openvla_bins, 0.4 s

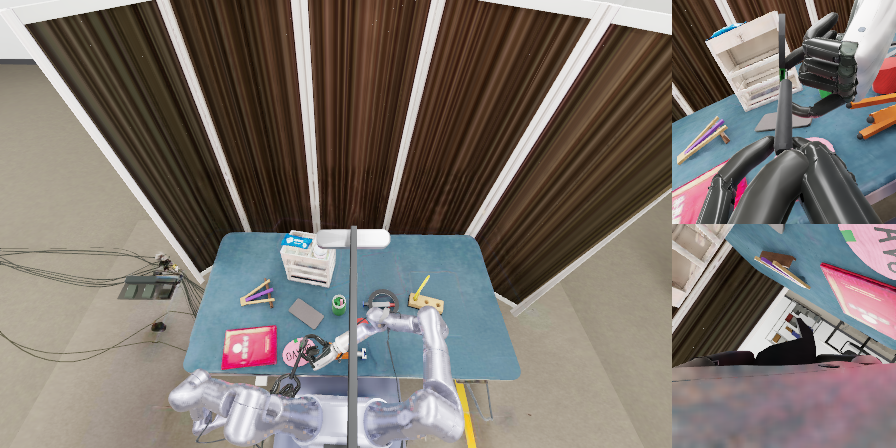R -122 457 1092, -73 -36 57, -42 91 3, 48, tips -16 92 121, -32 127 144, -31 74 86, -43 74 67, -58 71 57. L -158 543 1029, 24 -72 66, 90 42 13, 11, tips 17 99 110, 43 106 137, 34 77 77, 47 83 63, 62 81 51. Camera 1289, 0 -62 -79

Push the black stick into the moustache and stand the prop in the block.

128 128 128 128 128 128 0 128 128 128 128 128 128 128 128 128 128 128 128 128 128 128 124 128 130 128 128 128 0 128 128 128 128 128 128 128 128 128 128 128 128 128 128 128
